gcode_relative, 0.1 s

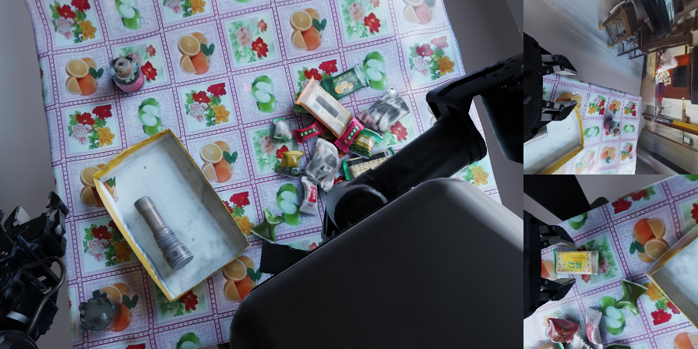R 88 -65 40, -1 0 -100, 78 -62 -1, 60. L 426 309 175, 72 -9 -69, -11 -99 1, 50. Camera 159 36 890, 17 -10 -98, -51 -86 0

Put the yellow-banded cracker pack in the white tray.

T1 G91 G1 X0.0 Y0.0 Z0.0 A0.0 B0.0 C0.0 S58.6
T2 G91 G1 X1.8 Y4.5 Z1.2 A0.1 B-0.1 C0.0 S51.1
